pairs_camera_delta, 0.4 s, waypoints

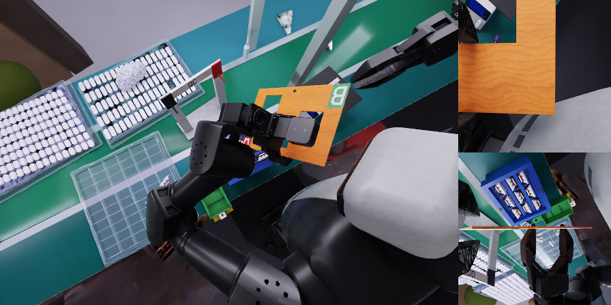R 317 -174 448, -70 37 60, -70 -22 -68, 28. L 197 -19 536, 70 22 68, -31 95 0, 78. Camera 927, 0 -19 -98

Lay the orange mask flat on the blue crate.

R: position x=-14 y=+9 z=+13 rotation rx=-0.3 ry=+0.0 rz=+0.1 grip=+1 | L: position x=+0 y=+0 z=+0 rotation rx=+0.0 ry=+0.0 rz=-0.1 grip=-41
